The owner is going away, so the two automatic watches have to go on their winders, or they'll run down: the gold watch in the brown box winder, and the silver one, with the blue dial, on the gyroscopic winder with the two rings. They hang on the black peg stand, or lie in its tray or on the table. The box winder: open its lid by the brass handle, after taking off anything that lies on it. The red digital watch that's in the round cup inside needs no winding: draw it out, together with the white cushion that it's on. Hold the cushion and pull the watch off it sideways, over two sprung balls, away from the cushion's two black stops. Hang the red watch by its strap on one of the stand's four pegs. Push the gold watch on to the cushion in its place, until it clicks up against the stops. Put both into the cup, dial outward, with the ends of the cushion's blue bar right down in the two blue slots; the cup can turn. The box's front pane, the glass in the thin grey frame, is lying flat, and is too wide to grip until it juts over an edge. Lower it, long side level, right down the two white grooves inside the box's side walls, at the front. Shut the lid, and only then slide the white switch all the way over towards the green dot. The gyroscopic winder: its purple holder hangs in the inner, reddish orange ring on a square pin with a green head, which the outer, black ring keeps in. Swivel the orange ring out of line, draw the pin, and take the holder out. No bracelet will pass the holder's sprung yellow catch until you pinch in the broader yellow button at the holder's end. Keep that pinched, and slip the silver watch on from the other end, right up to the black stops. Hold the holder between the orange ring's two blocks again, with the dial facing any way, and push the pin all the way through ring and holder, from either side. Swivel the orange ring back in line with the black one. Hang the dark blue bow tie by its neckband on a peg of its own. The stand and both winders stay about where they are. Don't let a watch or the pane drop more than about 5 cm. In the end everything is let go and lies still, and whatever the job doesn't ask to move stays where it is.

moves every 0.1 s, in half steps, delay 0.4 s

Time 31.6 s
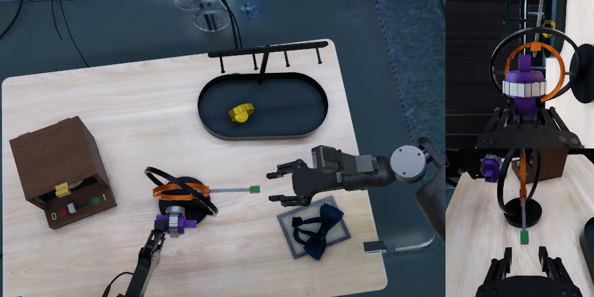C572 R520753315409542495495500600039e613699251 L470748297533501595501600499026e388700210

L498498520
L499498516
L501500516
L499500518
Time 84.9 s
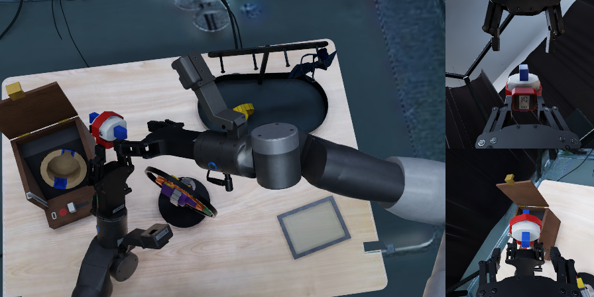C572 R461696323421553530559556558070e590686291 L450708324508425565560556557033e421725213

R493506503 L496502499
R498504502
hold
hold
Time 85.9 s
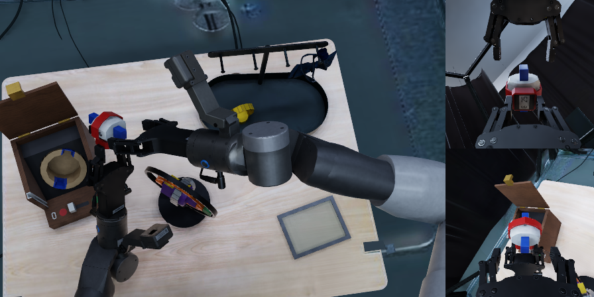C572 R458698325421553530560555558070e587686292 L449708324507425565560556557033e425726211

R475512512
R478514510
R482512507
R487508506
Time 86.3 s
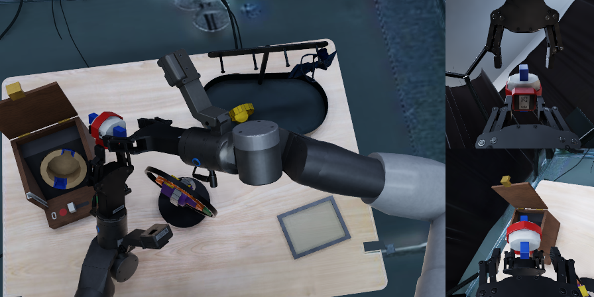C572 R455700326422555531562555557070e584687293 L449708324507425565560556557033e425726211

R489506504
R491506504
R491506504
R491508504
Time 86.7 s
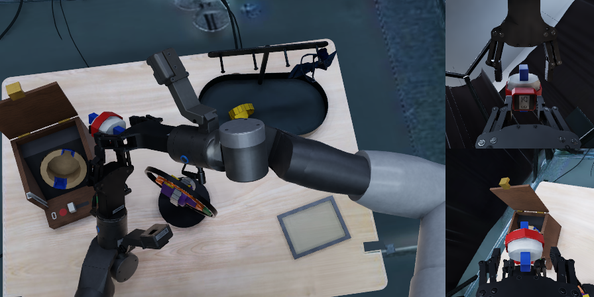C572 R452702328423555532562555557070e580688294 L449708324507425565560556557033e425726211

R489508504
R493506503
hold
hold
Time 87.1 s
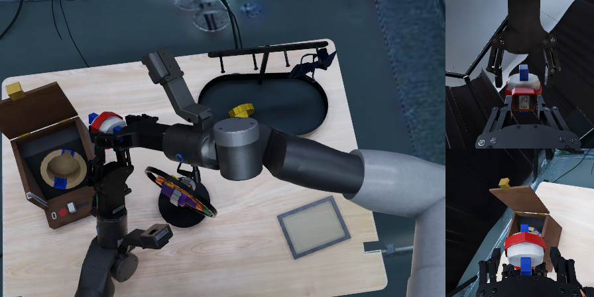C572 R450703329423555532562555557070e578688295 L449708324507425565560556557033e425726211

R500500500500500500460
R500500500500500500460
R500500500500500500460
R500500500500500500460
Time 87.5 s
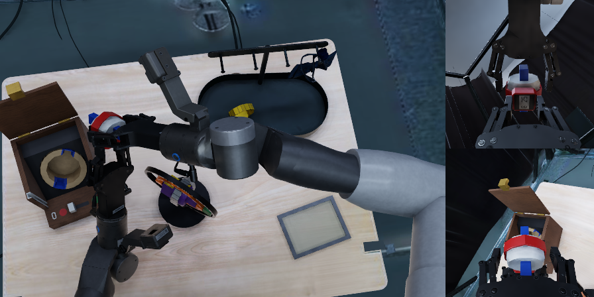C572 R449704329423555532562555557070e577688295 L449708324507425565560556557033e425726211

R500500500500500500460
R500500500500500500460
hold
hold
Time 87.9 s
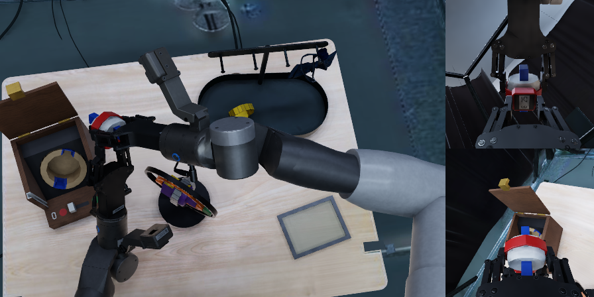C572 R449704329422555532562555557056e577688295 L450708324507425566560556557033e425726211

hold
hold
L498500500500500500514
L498500500500500500511
L500500500500500500509
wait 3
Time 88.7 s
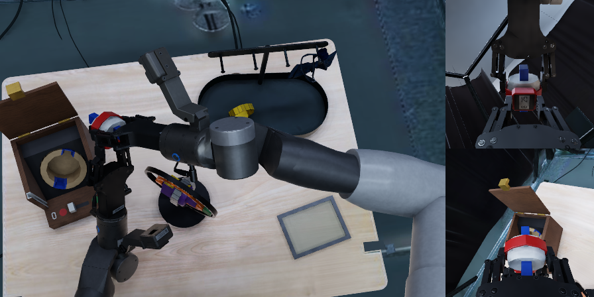C572 R449704329422555532562555557056e577688295 L449708324507425566560556557038e425726211

hold
L479508514
L460518527498502502500
L461504536498502502488
L477488535500500502488e509504518
L494472535500500502491e520506514
L496468534
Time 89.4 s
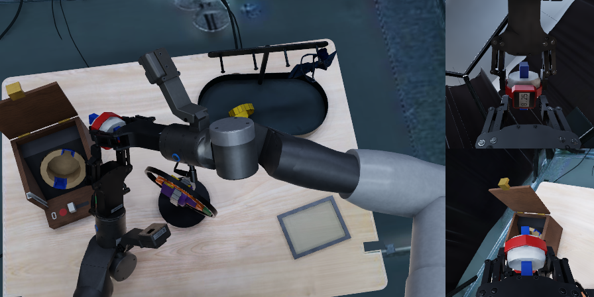C572 R449704329422555532562555557056e577688295 L447709325508425566561556557043e424726212

L499474518
L499488506
L500498502500500500470
L498498502500500500470
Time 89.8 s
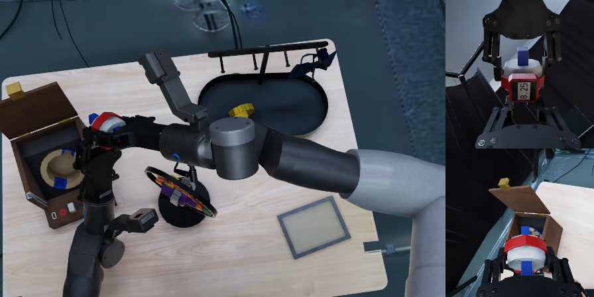C572 R449704329422555532562555557056e577688295 L444707332509426567560558555031e425726215

L498498502500500500482
L500498502500500500489
L500498502500500500489
L498498502500500500489
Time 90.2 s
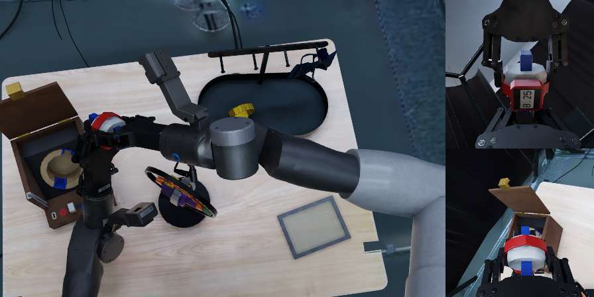C572 R449704329422555532562555557056e577688295 L444705334509426567561557556016e425726216

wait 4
R512496492
R521490486
R528486479
R531486477 Le514504499
R540482473 Le518504499
R546480470
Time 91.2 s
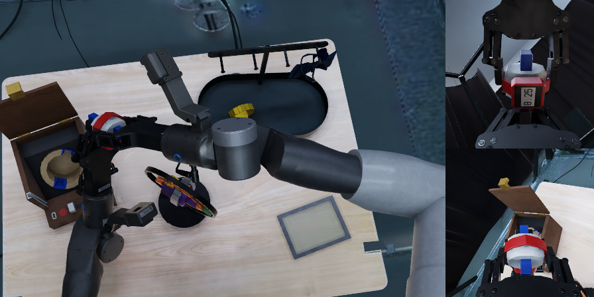C572 R450704328423555532562555556056e579688294 L444705334509426567561557555013e425726216

R554482471504502499490 L502504498
R558486474507504497490 L504504499
R558508496513512494490 L504504499
R553528522520520491490e528520470
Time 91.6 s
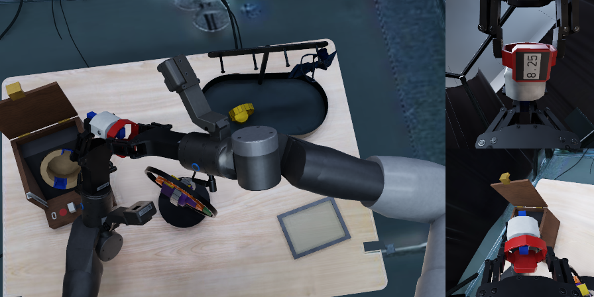C572 R457700324423555532562555556056e585687292 L443704334509426566560557556013e427727216

R536534517512516492490e514522478 Le514504499
R532534516510516492490 Le516504499
R541538534518520489490 L496502501
R532538524514514492490
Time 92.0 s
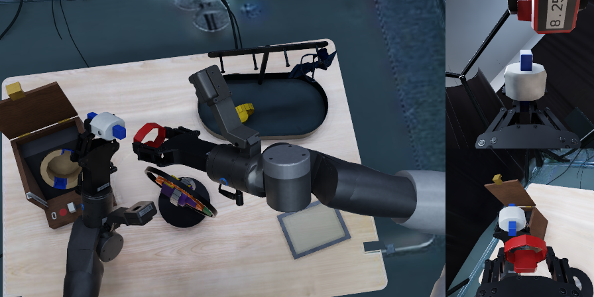C572 R467698322425554539566550556056e594686288 L443705334509426566560557556013e427727216

R530540524512516492490
R534542535516520491490
R530542528512516490490
R529544532512516490490
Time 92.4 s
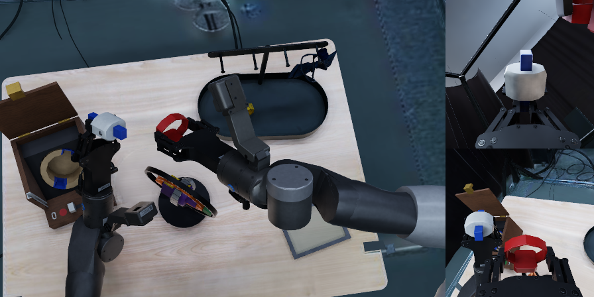C572 R476706329437552557577538551056e597690284 L444705334509426566561557555013e429727216

R531546540516520491490 Le514504499
R526546533512516490490 Le516504499
R525548533512516490490
R529548542516520491490e480536486
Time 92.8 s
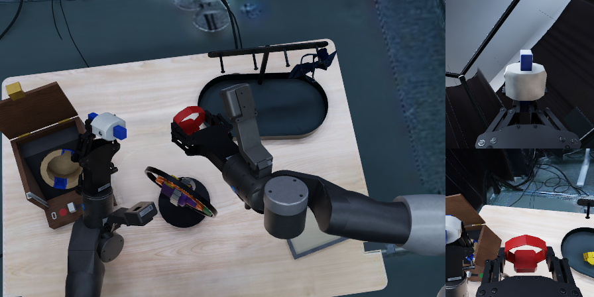C572 R483712337448548570585528544056e597692282 L444705334509426567561557555013e430727216

R525550533512518490490e481536484
R525550533512518490490
R524544535514518490490
R523548529512516490490
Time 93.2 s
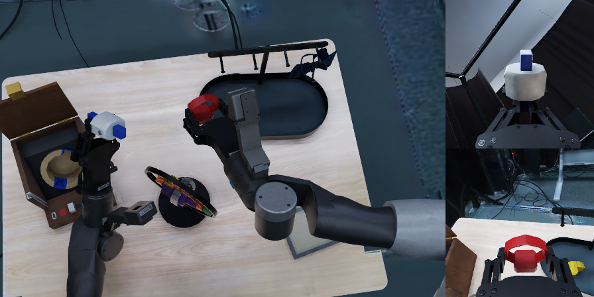C572 R489719345461542582592517535056e595696280 L443705334509426566561557556013e431728216

R513530517507508495490e484526485
R510526512505508495490e485528481
R512524514505510495490
R510526514505508495490
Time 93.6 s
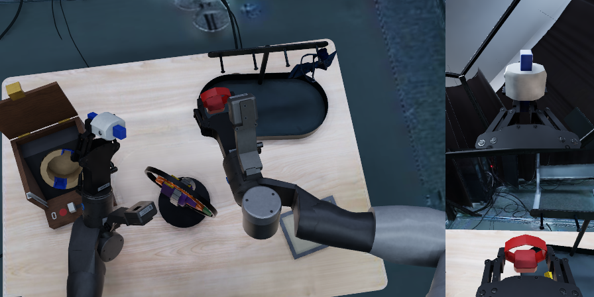C572 R494728353475535590597508524056e591701278 L443705334509426566561557556013e431728215

R510520512505506497490
R507518507505506497490e487522481
R505514505505504497490e488524477 Le510502500
R506516503500504498490 Le510502500
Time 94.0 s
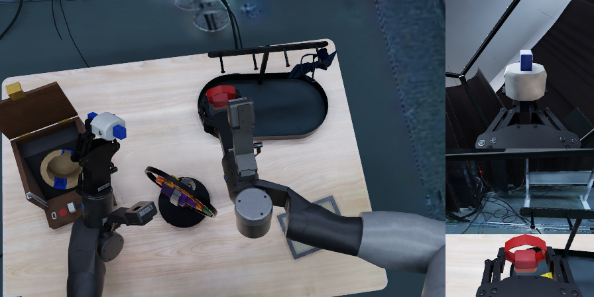C572 R497732356482531593598504518056e588706276 L443705334509426566561557556013e431728215

R507512507502504498490
R503510507502504498490
R503512505502504498490e489518482
R502508500e493516482
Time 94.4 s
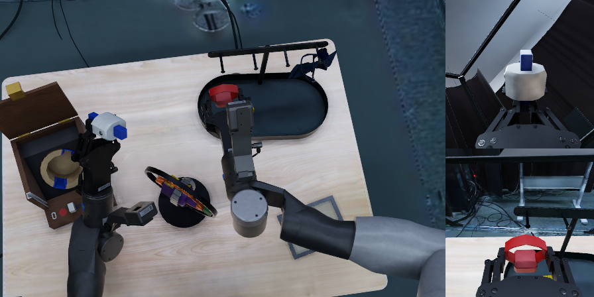C572 R498735358486528595599501515056e585709274 L444705334509426566561557555013e432728215

R502508498
hold
hold
hold
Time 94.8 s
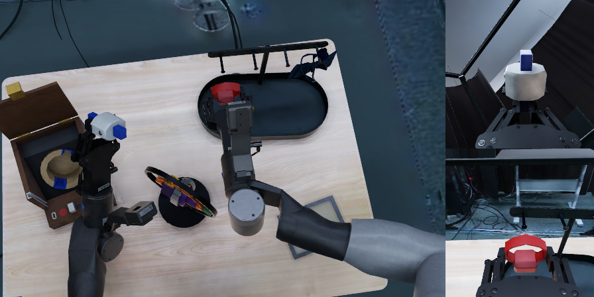C572 R499736360488526596599500512056e584711273 L444705334509426566561557556013e433728215

R495504517
R492504535
R491500547
R494498546e477508502
R496496534e480510496
R499500526
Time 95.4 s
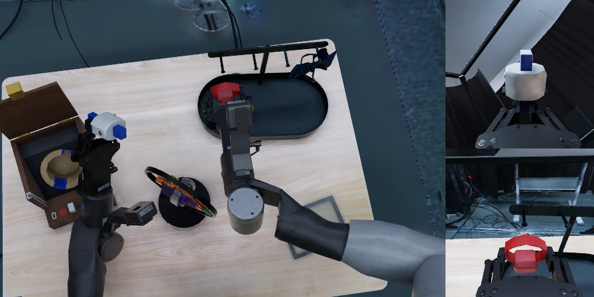C572 R498738361488527596599500512056e582712272 L444705334509426566561557556013e433728215

R500502524
R498500522
R497500518
R497496516
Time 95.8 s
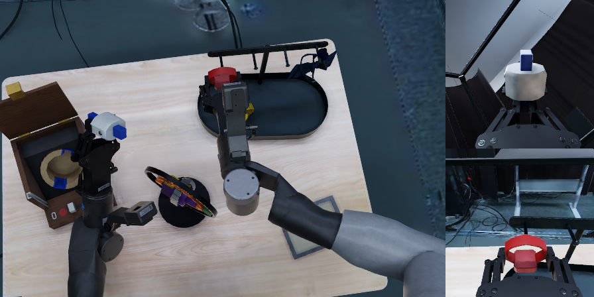C572 R497737369489526596599500512056e579713273 L444705334509426566561557556013e433728215

R497496514
R498496510e492506497
R499502506e493508493
R502510502
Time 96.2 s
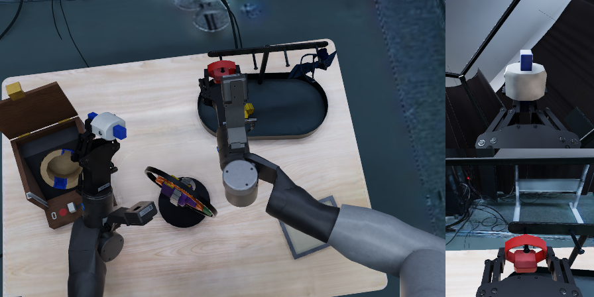C572 R497738373489526596599500512056e577712274 L444705334509426566561557556013e433728215

R500512500
R500508500
R500506498
R500506498
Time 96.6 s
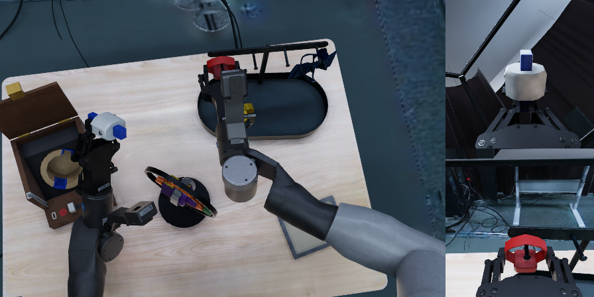C572 R497738375489526596599500512056e576713274 L444705334509426566561557556013e433728215

R500506498
R500506498
R500506498
R498506498
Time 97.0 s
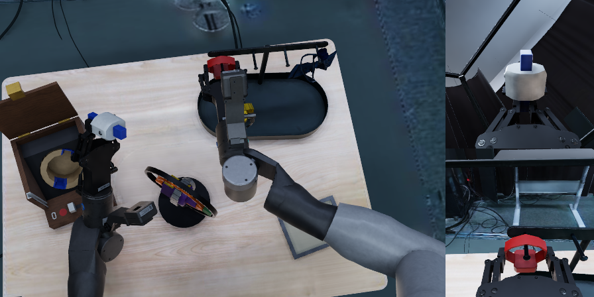C572 R497738375489525596599500512056e576713274 L444705334509426566561557556013e433728215

R498506498
R500506498498500500514
R500506498498500500508
R500506498498500500506
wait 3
R503498470
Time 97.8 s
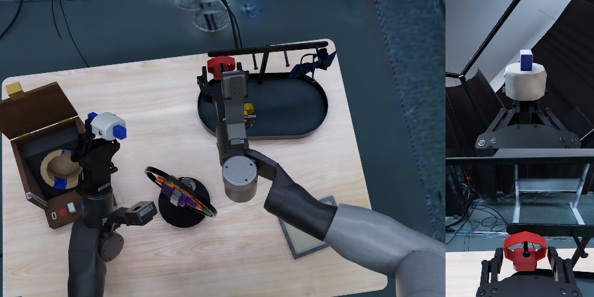C572 R497739375489527596599500511063e576713274 L444705334509426566561557556013e433728215

R507498440
R504504446
R513526460492492499506
R526546466489486496506e547500466
R535558466487484496500e552498463
R535556466484486497500
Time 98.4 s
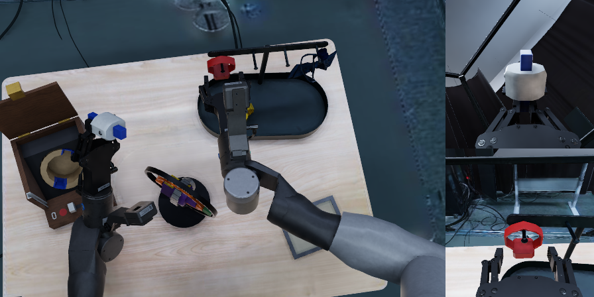C572 R498739370489526596599500511063e578714272 L444705334509426566561557556013e433728215

R536554470485486495500
R534550472487486496500
R524536480491492496500
R517530483492492499500
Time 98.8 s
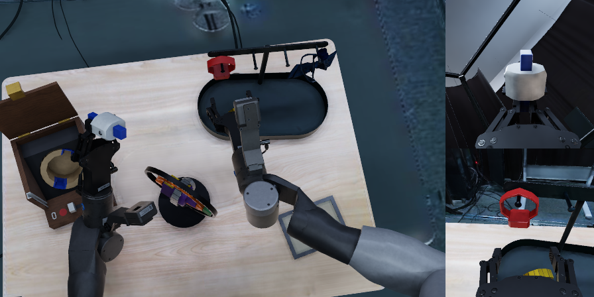C572 R502749361480535592598499521068e587714265 L444705334509426566561557556013e433728215

R511528482492490499500
R519528485494494497500e517496483
R513522486494494499500e511500484
R512518490494496499500
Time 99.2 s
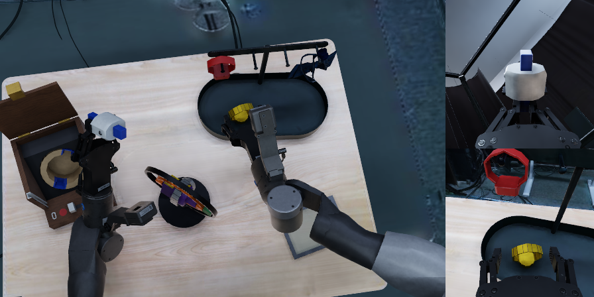C572 R508757356474543586596499529068e595711262 L444705334509426566561557556013e433728215

R511512494
R505510495498498500500
R507510495498496500500
R509510496
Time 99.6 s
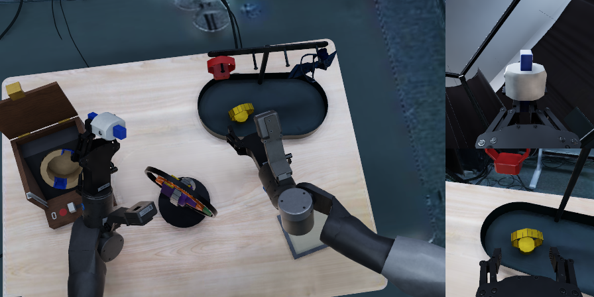C572 R510763353470548583594499534068e598710260 L444705334509426566561557556013e433728215

R509510496498498500500
R505512493496498499500
R505508497
R502504498
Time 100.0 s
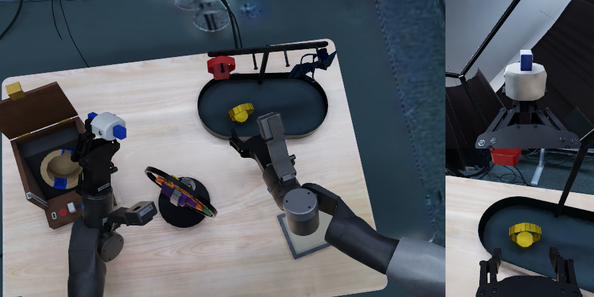C572 R512765352469549581593500536068e599709259 L444705334509426566561557556013e433728215

hold
hold
hold
R493512515
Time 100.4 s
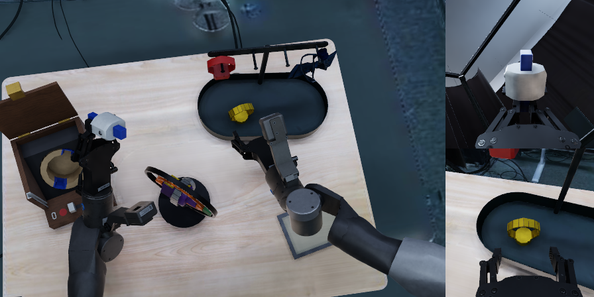C572 R513766352468550580593500537068e600709259 L444705334509426566561557556013e433728215

R484520534501500496500
R480522545
R482520545
R487518536
R491512529
R495504515
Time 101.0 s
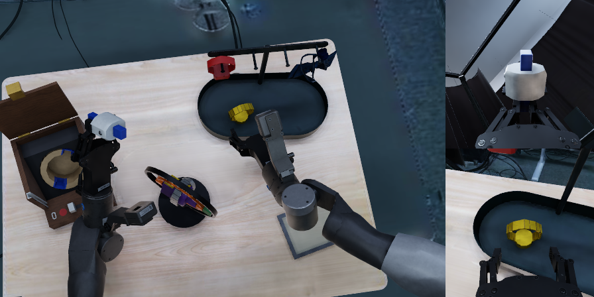C572 R511769355469551580593499537068e597710261 L444705334509426566561557556013e433728215

R499498508
R497496504502500502460
R497496504500500502460
R498498502500500500460
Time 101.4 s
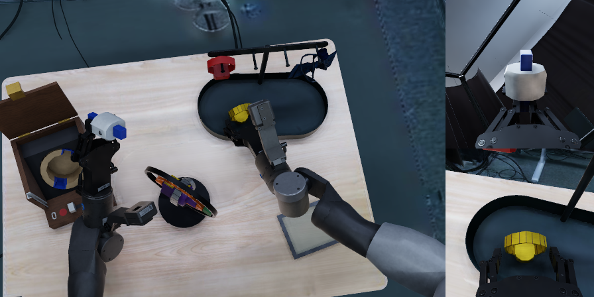C572 R508773361469551580593498537068e592712264 L444705334509426566561557556013e433728215

R498498502500500500460
R498498502500500500460
R500498502500500500460
R500468502
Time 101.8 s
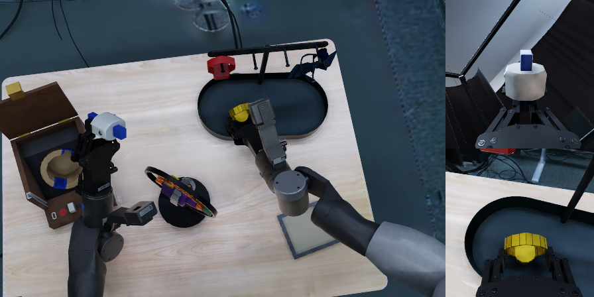C572 R508773362469551580593499537056e591712264 L444705334509426566561557556013e433728215

R500440502
R492416499502498502490e518492493
R487412494497496504490e518492493
R473412469486490508490
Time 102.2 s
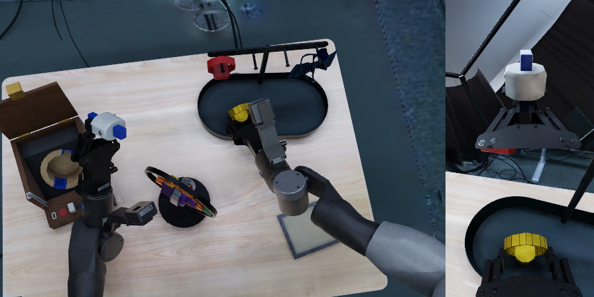C572 R508773361469552580593499537056e592712264 L444705334509426566561557556013e433728215

R460406450480484511490
R453396445477480512490
R455396447477478514490
R456396451479478514490
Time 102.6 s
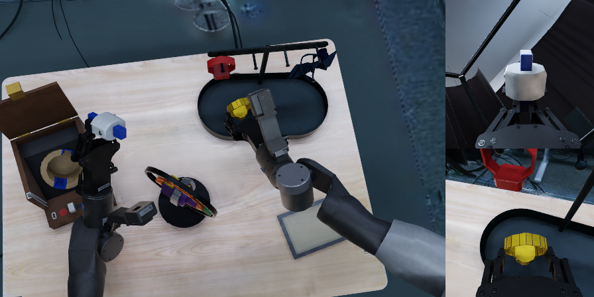C572 R507760359466555576592501539056e595709264 L444705334509426566561557556013e433728215

R456398451479480513490e483504515
R452398451479480513490e471508523
R446398452479482514490
R447402456479482513490
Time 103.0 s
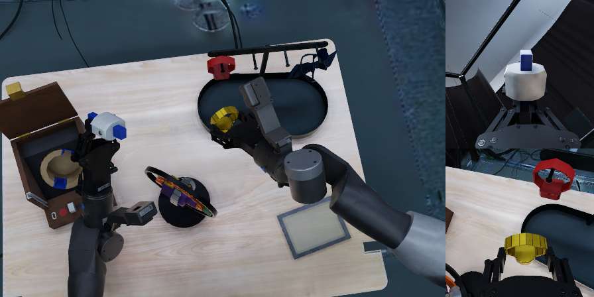C572 R498743346451565558584518551056e598706266 L444705334509426566561557556013e433728215

R443404455479482513490
R439408456482484511490e475454569
R436412458482486509490e477440573
R432420461483486505490
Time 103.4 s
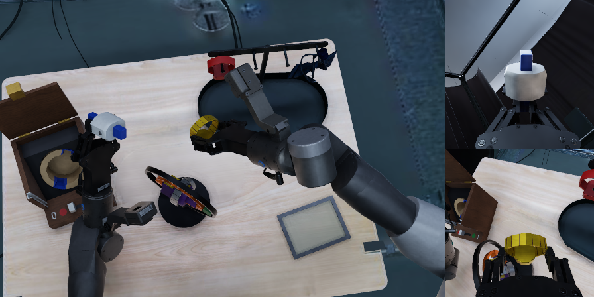C572 R489727335440570540576532557056e595706270 L444705334509426566561557556013e433728215

R426424462485488505490
R442454481491494504490e471450548
R465484500e493458529
R484500509
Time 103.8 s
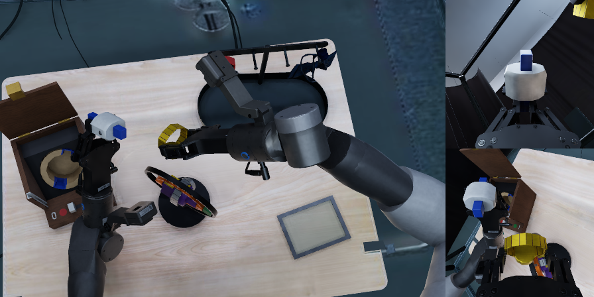C572 R477709324431569520565548558056e589698283 L444705334509426566561557556013e433728215

R485498505500500500490
R485496503
R487498504498500500490e496482511
R487496504e498480512
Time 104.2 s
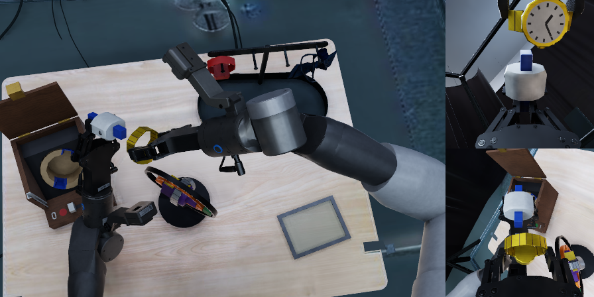C572 R465700319428568511560555558056e583690292 L444705334509426566561557556013e433728215

R489496506
R491498503
R494498501
R498498502
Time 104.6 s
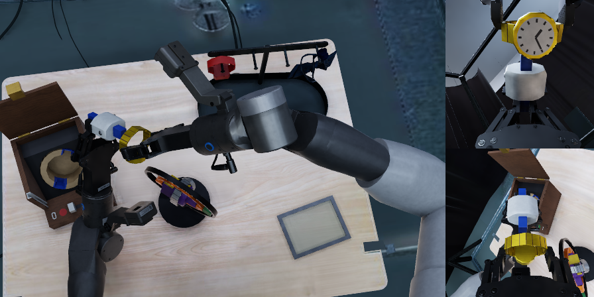C572 R462700320428568510560555557056e581688294 L444705334509426566561557556013e433728215

hold
R498496502
hold
hold
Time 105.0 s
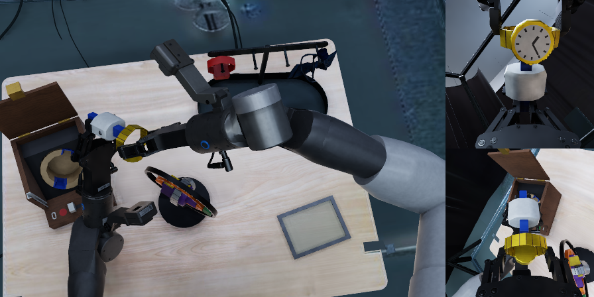C572 R461700320428569510561555557056e580687295 L444705334509426566561557556013e433728215

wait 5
R490504508500500502490
R479508516499502504490
R475514516
R475516512
R477514512
R477514512
R479512513
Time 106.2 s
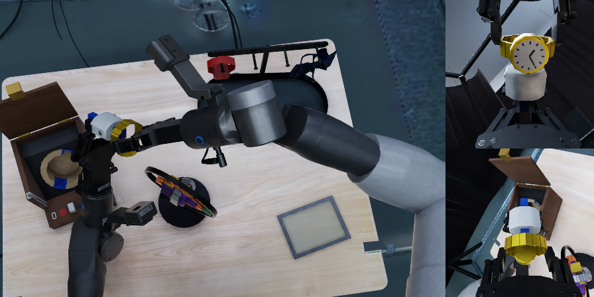C572 R458700323427567511560556557056e577687295 L444705334509426566561557556013e433728215

R482510511
R486508510
R493504505e484512497
R493504503e485514495
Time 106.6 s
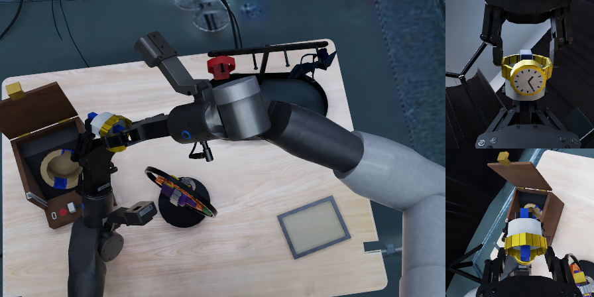C572 R453703326427567511560556556056e573688296 L443705334509426567561557556013e433728215

R491504504
R493506505
R493506505
R491506504
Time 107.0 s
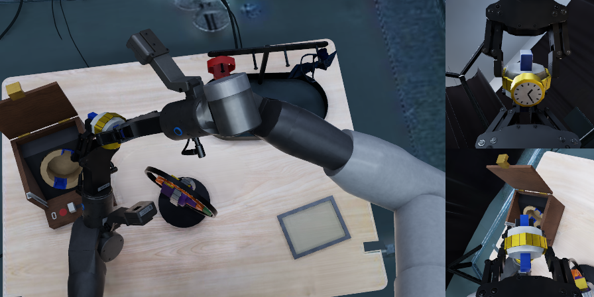C572 R451704327427567511560556557056e570689296 L443705334509426567561557555013e433728215

R493504503
hold
L504498499
L504498499
